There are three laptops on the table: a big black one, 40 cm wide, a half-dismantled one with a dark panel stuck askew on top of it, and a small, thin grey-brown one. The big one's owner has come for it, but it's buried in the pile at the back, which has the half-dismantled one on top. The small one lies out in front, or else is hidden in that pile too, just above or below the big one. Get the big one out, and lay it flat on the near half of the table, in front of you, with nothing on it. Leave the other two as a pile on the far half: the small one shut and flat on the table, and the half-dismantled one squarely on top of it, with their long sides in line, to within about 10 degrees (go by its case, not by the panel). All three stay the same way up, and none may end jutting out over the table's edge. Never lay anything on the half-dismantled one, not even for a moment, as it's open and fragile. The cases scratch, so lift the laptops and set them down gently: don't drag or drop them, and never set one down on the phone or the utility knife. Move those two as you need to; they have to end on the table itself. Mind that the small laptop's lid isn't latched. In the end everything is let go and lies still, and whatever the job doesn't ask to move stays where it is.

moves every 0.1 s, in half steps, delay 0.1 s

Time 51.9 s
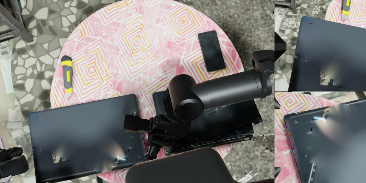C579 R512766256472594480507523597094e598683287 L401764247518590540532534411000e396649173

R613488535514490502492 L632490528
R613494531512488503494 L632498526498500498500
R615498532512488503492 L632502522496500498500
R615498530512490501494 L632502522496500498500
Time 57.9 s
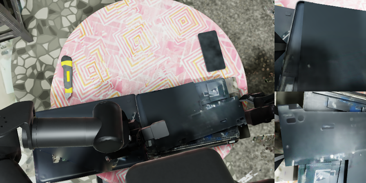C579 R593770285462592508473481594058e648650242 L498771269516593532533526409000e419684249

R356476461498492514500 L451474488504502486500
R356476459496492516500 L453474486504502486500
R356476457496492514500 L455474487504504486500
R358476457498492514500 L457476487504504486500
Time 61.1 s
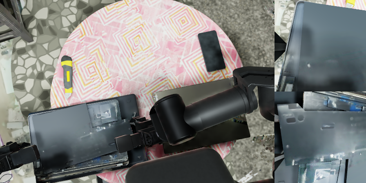C579 R499774265462592510475480595058e589694282 L404775250516594531532525409000e393653184

R457470489498498514500 L560484519506508485500
R459482489498498514500 L552492518506508487500
R461492489499498512500 L544502517505506489500
R473494489497498508500 L533502510503504490500
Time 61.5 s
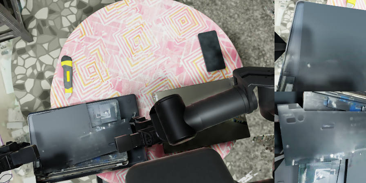C579 R499775265462592510475480595058e589694282 L403776250516594532532525409000e392653184

R483492488497498506500 L520498504501504492500
R495494493498498504500 L502496502500502496500
R508500499500500500500 L484498500502498500500
R518496502 L476498499
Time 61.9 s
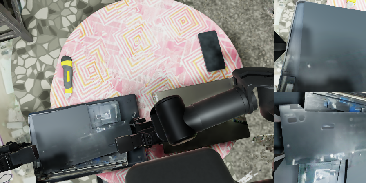C579 R499776264462592509475481595058e590694282 L403776250518593531531525408000e392653185

R528496501 L472496495
R520470502 L484464498
R508442503 L494434499
R519422512 L531420512498498500514
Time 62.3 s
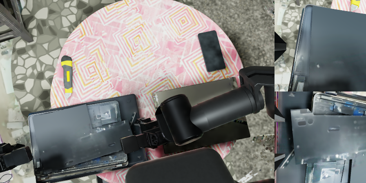C579 R503772264462592509475481595058e594692282 L399772249517594531532524408000e393652181

R542418517502502500500 L565418516494496499508
R577450527504504498489 L606448521492496497511
R597482532504506498489e593434499 L627484519488496497506
R616502528503506492486e598428489 L641498517487498494513
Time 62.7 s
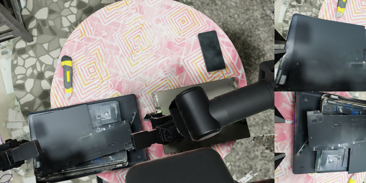C579 R514760268462592511477479595052e605684283 L413760251515595525536519409010e395649176

R614500527505506493492 L641498513487496494510
R614500525503506494489 L641498513485496494515
R614502523503506494492 L639496514485498494511
R616502526503508494489 L635496518486500496515
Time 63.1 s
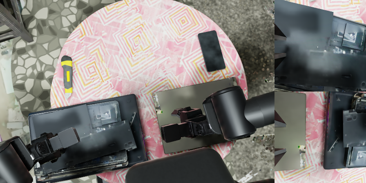C579 R537760274466593515480477595038e625670277 L441761253517597515542506409026e391655196

R616502524503508494492 L633496520488500497511
R616502526503508494489 L633498520486498496515
R614502521501508494492 L631500517486496496511
R616502524503508494488 L631500519486496496515
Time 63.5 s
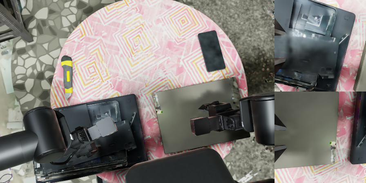C579 R560760280470593519483476595025e641657260 L468761256519598505545496411043e397662229

R618504526503508494492 L631502515484496496511
R618504526503510494489 L631502517486496496515
R618504528505510495493 L631502515486494496511
R618504528503510494492 L631502515484494496515
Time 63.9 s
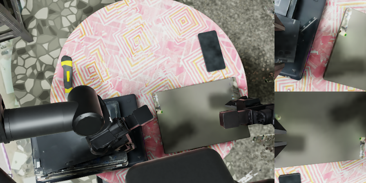C579 R583760285473594522487474596012e649649241 L495761259521598495548485414061e414672252

R618506528503508492500 L631502515484494496510
R588524522503506494493 L601522514490494497510
R559546513500504496500 L571542510494496497506
R526548501 L532548502
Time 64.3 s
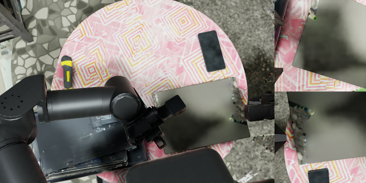C579 R602764291478594526490472595000e650646233 L518764262524596487551476417075e433679263

R511540495 L508542499
R501522494 L498524498
R500508496 L500508496
hold
